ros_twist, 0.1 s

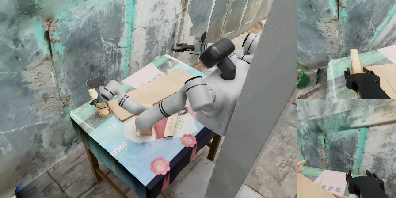R 516 -329 184, 93 25 -27, 25 -97 -2, 64. L 562 310 95, 65 -18 -74, -26 -97 0, 64. Camera -319 825 1040, 50 -53 -69, -72 -69 0

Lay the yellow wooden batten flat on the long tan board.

right_twist: {linear: {x: 0.000, y: 0.000, z: 0.000}, angular: {x: 0.00, y: 0.00, z: 0.00}}
right_gripper: {position: 0.064}
left_twist: {linear: {x: 0.007, y: -0.004, z: -0.020}, angular: {x: 0.00, y: 0.00, z: 0.00}}
left_gripper: {position: 0.064}
